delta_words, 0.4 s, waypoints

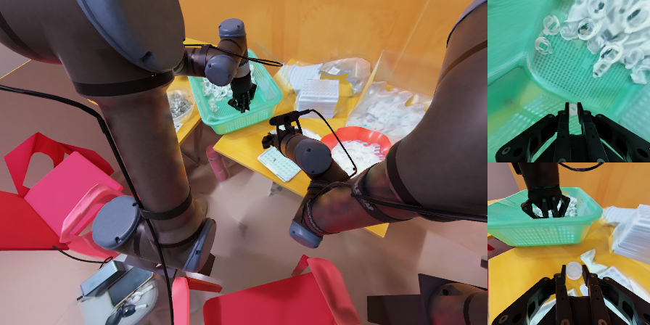R 36 635 504, -23 61 76, 96 0 28, 37. L -73 635 636, 0 100 0, 67 0 74, 19. Camera 657, -10 85 52, 99 12 0

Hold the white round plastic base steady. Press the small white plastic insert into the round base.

R left 15 down 1 away 2 tipright 1 close 36 L right 0 close 19
